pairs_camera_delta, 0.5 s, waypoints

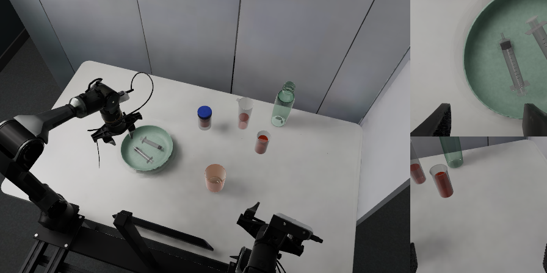R 179 204 869, 35 -42 84, 89 44 -15, 94. L -275 5 1124, 0 52 86, 84 -46 27, 49. Camera 1119, 0 -52 -85

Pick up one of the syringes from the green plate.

L: position x=+74 y=-25 z=+71 rotation rx=-2.4 ry=-14.8 rz=-24.1 grip=-12
